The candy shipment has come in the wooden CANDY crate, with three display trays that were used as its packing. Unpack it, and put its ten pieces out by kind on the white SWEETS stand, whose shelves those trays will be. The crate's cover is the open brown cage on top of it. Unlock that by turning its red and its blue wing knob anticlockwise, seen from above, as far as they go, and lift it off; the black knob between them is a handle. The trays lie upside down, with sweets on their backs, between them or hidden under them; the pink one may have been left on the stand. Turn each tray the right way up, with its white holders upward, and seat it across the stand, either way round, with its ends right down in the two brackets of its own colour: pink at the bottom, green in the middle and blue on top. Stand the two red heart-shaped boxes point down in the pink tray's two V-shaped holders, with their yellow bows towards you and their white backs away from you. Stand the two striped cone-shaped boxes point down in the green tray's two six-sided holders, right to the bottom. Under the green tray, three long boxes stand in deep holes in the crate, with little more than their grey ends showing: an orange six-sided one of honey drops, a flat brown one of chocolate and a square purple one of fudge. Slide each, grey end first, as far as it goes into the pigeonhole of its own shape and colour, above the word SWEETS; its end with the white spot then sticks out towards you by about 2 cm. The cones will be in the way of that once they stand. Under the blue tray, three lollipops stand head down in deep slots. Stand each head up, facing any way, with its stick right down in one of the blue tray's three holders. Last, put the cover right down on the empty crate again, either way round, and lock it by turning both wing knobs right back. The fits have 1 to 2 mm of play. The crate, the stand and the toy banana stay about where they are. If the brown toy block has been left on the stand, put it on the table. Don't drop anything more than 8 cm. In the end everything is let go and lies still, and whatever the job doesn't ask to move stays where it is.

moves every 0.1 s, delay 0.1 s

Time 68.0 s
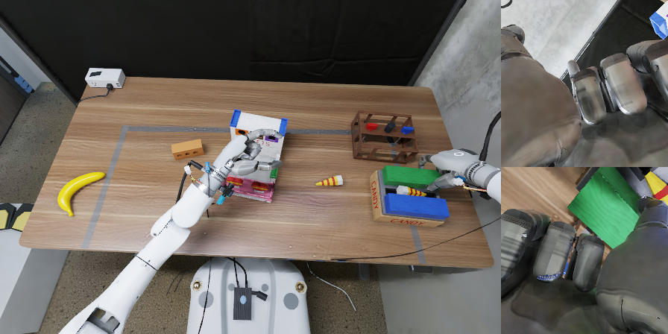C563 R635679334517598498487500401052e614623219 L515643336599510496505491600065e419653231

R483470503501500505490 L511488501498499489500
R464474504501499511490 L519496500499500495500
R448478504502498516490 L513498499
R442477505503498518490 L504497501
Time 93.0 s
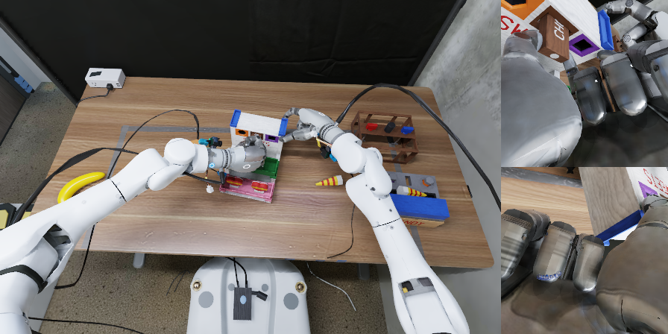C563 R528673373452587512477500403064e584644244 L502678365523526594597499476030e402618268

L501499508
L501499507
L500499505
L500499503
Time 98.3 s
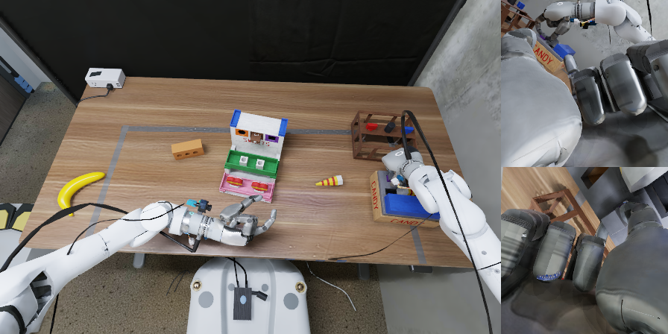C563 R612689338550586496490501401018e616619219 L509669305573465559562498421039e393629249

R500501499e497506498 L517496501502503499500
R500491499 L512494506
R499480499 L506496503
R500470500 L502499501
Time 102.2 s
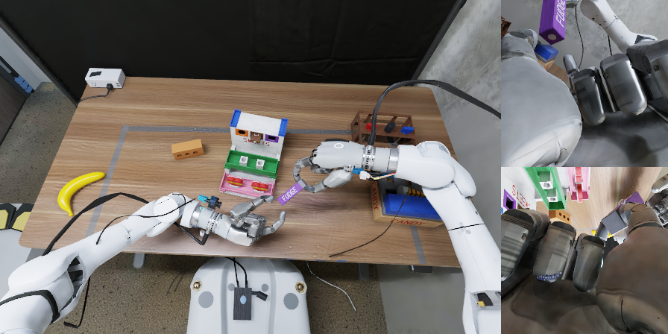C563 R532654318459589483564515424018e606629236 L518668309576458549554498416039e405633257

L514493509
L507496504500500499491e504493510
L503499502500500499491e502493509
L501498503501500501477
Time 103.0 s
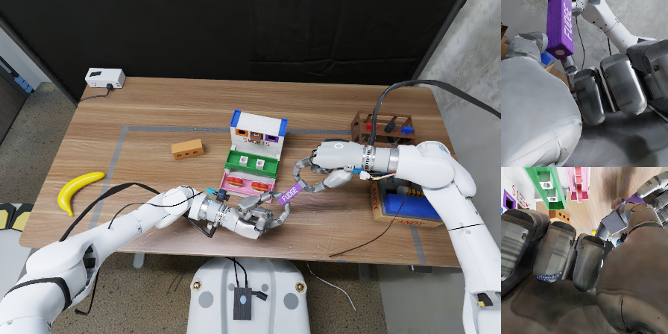C563 R532654318459589483564515424018e606629236 L521667311576457549553498415019e410632262

hold
R500501500500500500522
R500501501500500500522
R500501500500500500513
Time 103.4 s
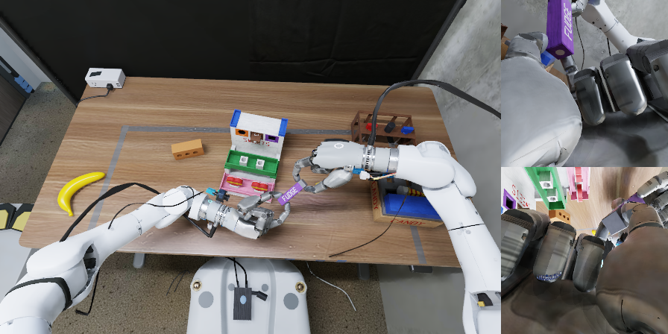C563 R532655318459589483564515424033e606629236 L521666311576456549553498415019e410632262

hold
R505489503
R509480504
R512475507 Le500495504
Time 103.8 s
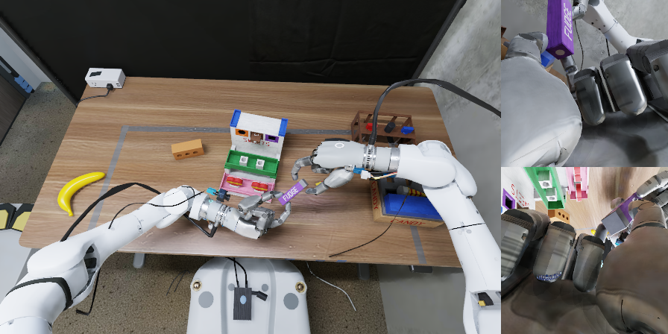C563 R534651318458589482564515424034e606628237 L521666311576456549553498415019e410632262

R512476507 Le500495505
R502485515499505501500 L499500502
R493494523498509502500 L499499503
R484498533497514505500
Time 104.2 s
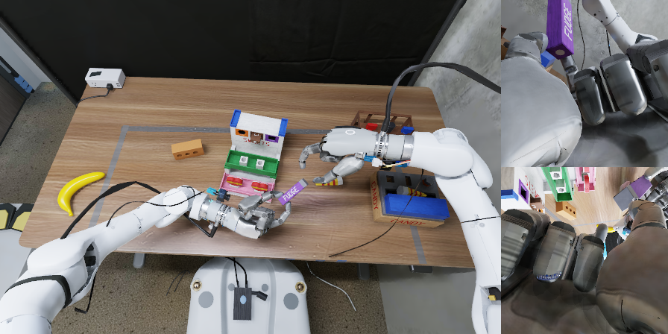C563 R535645324456588484558514420034e607626238 L521666311575456549554498416019e410631263

R481498542495519507500
R482503546494522508510
R483506548494522508510
R488514547494523509513
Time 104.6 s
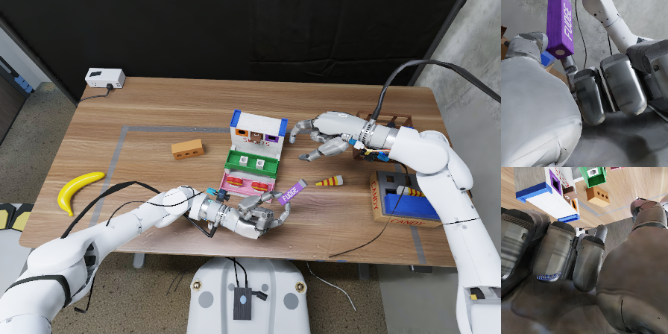C563 R529646344444582493529512405042e602632238 L521667311576457549553498416019e410631263

R491520547494523509510
R496530541494522508515
R498533538494521508512
R502536534494520508519 L502500509496495502490
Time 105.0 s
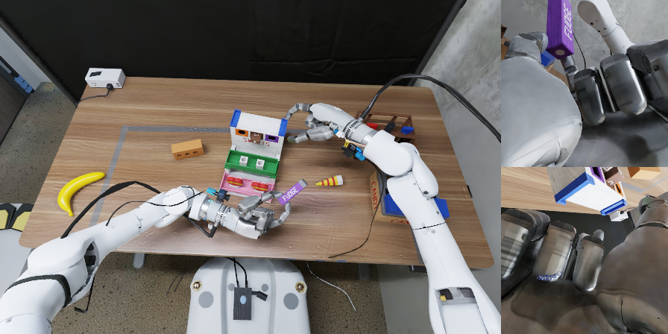C563 R529656363435575509495507400061e594639239 L521667311576457549553498415019e409630263

R503537530494518507515 L503499519491490504490
R498536519496512505509 L500499525487487505490
R492535509498506503500 L498501530485484506490
R491527503 L494505530485483507490
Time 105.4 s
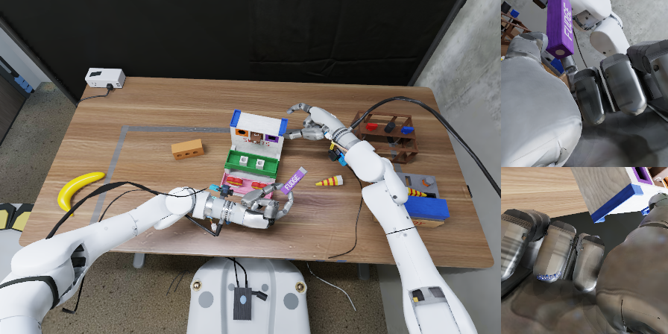C563 R529669373432571518476502403077e587645239 L523668322567473569569488429019e404627262

R493520500 L491506528485483506490
R496508500499500500493 L487509525484483506490
R498502501499499500493 L485511522484483507490
R499499501500500500475 L481513519484483507490
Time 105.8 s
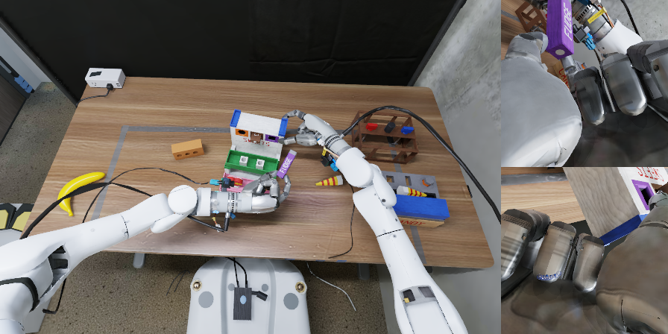C563 R527674372431571517476500403073e584646239 L519673334547498588586482453019e398622261

R500500501500500500477 L479513517485483506490
R499501500500500500488 L479513516486485506490
R499501500500500500488 L481511517488486506490
R499501500500500500488 L491503520494492503490
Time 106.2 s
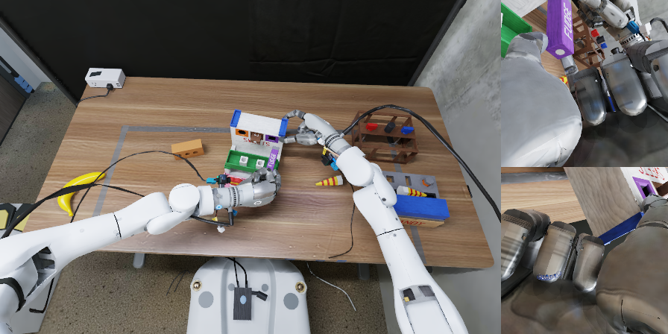C563 R527674373431571517476500403064e584646240 L511680341525521595596483479019e395619262

L500498520
L503498513
L502499505
L502499500
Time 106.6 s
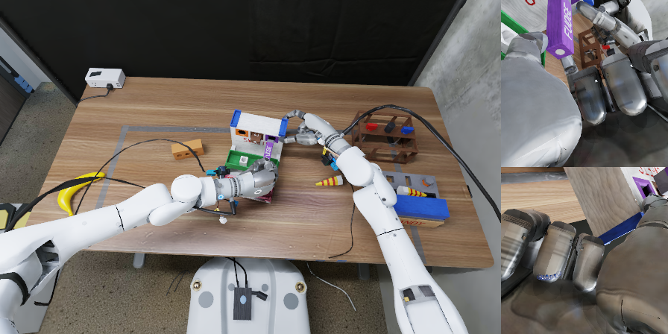C563 R527674373431571517476500403064e584646240 L511680346523522595597483481019e396618263

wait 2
L500500502501500501490
L499501505502501502490
L499501506
L500500506
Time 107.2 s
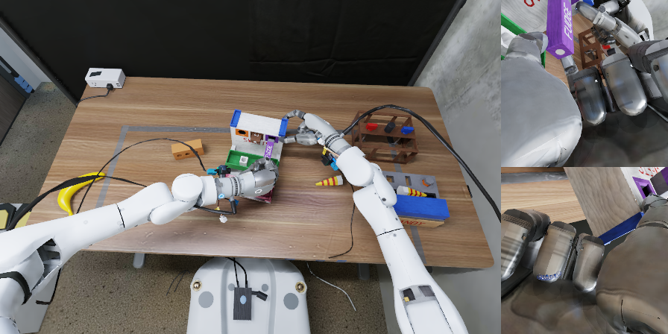C563 R527674373431571517476500403064e584646240 L511680347523521595597485480019e397618264

L502500504
L502500504
L501499505
L501499506
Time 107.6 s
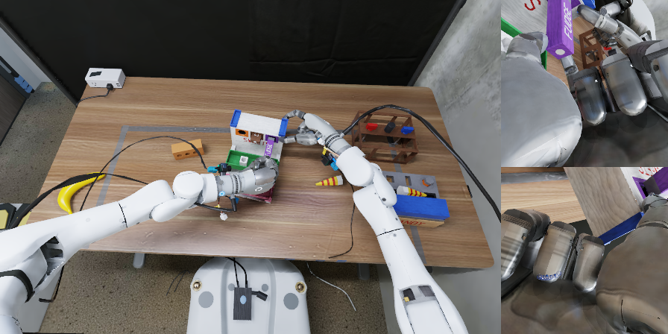C563 R527674373431571517476500403064e584646240 L511680349523521595597485480019e398618265

L502500507
L502500508
L501499506
L500499503
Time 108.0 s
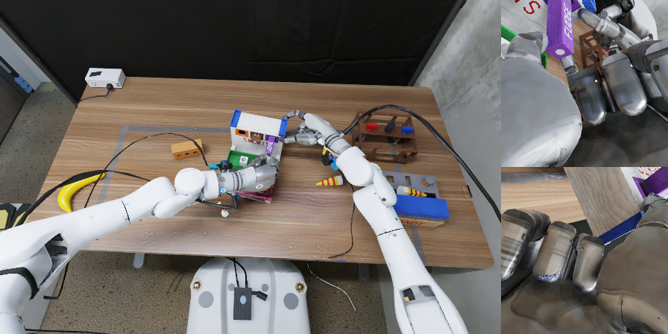C563 R527674373431571517476500403064e584646240 L512680351523521595597485479019e400618266

hold
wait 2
L500500505
L500500508
L501499511
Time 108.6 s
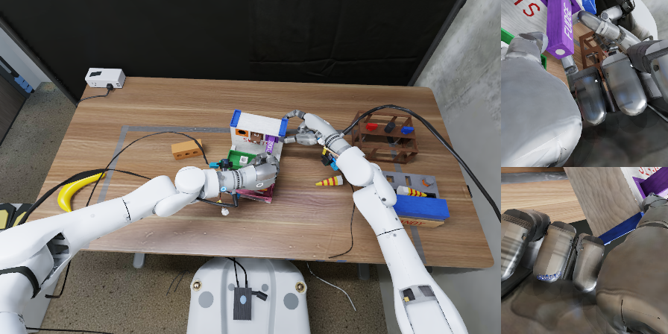C563 R527674373431571517476500403064e584646240 L513680352524521595597485479018e401618267

L502499513
L502499514
L502500514
L502500509
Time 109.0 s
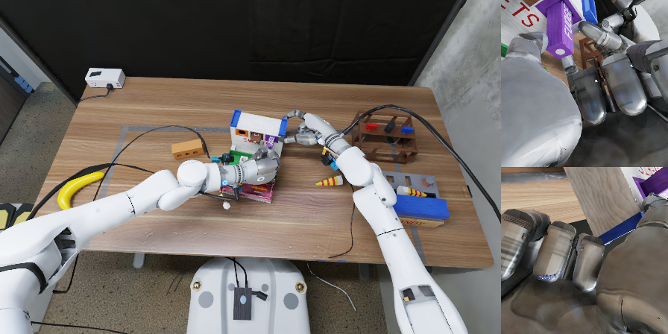C563 R527674373431571517476500403064e584646240 L514680357524521595597485479018e403619268

L501499504
L500500501
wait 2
L500500504
L500500508
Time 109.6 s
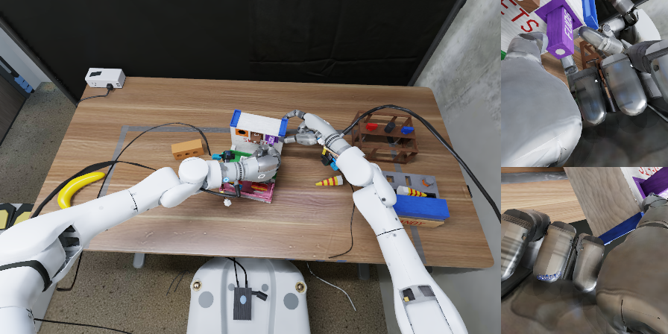C563 R527674373431571517476500403064e584646240 L514680358524521595597485479018e405619270

L501499510
L501499511
L501499510
L501499509
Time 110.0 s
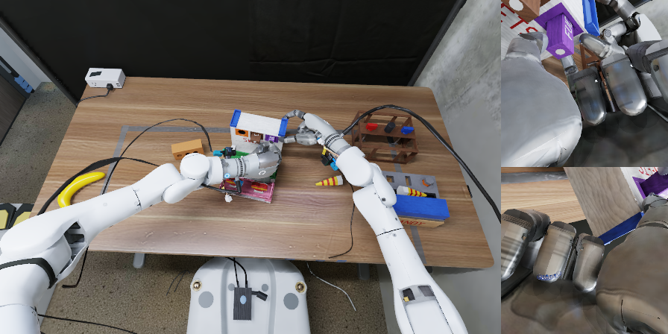C563 R527674373431571517476500403064e584646240 L515680362524521595597485479018e407619271

L500499507
L500499506
L500499504
L499499503
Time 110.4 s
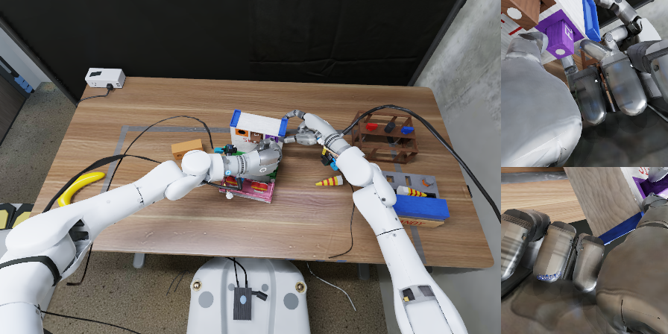C563 R527674373431571517476500403064e584646240 L515680363524521595597485479018e408619272

L499499502
hold
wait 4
R500500499500500500520 L500499501500500500526
R500500499500500500520 L501499500500500500526
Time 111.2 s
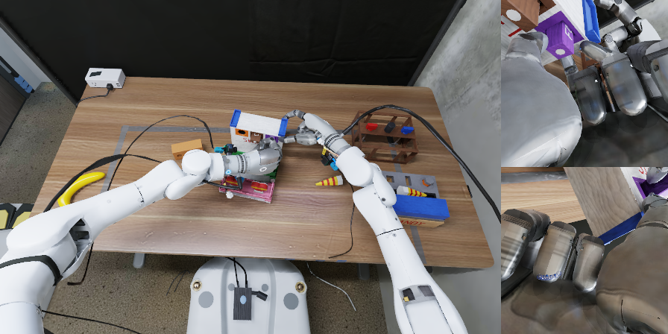C563 R527674373431571517476501403067e584646240 L515680364524521595597485479023e409619272

R500500499500500500510 L502499500500500500515
R502498501 L503501498
R506488500 L502501494
R509479499 L501500489
